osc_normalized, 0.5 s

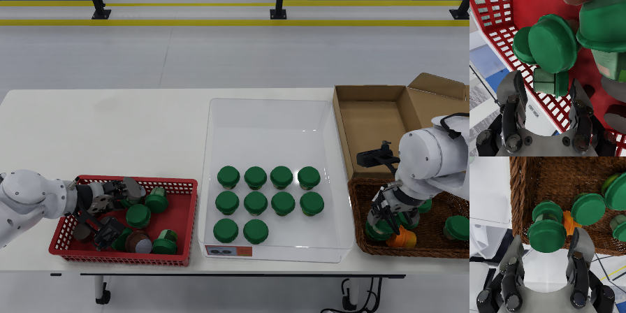R 463 -298 104, 0 0 -100, 23 -97 0, 72. L 534 291 54, 38 -59 -71, -29 65 -70, 67. Camera 153 18 773, 57 2 -82, 1 -100 -2

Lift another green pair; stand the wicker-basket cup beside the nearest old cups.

[-0.002, -0.001, -0.057, 0.000, 0.000, 0.000, -0.21, 0.018, -0.031, -0.034, 0.000, 0.000, 0.000, -0.13]
